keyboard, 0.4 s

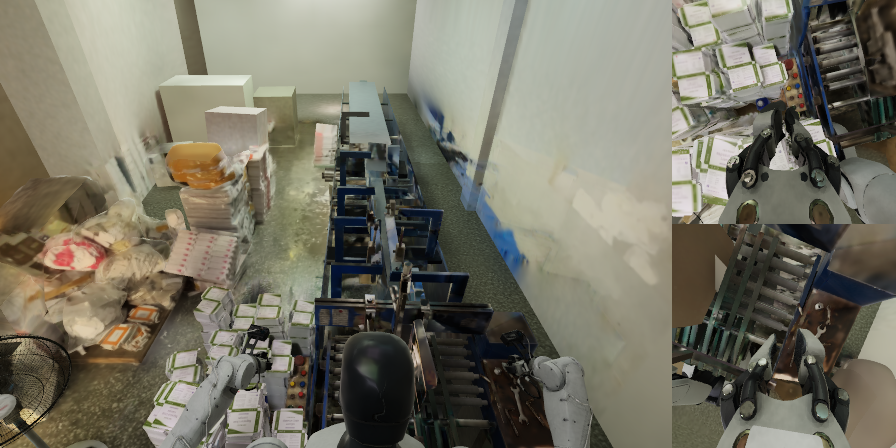R 617 1126 778, -21 74 64, 95 0 30, 25. L -244 1088 768, 21 72 66, 96 -3 -27, 0. Camera 1634, 0 55 83, 100 0 0

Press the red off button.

R> d38 f35 s14 k5 e2 l2 x1 L> d45 f36 w9 k12 q3 j4
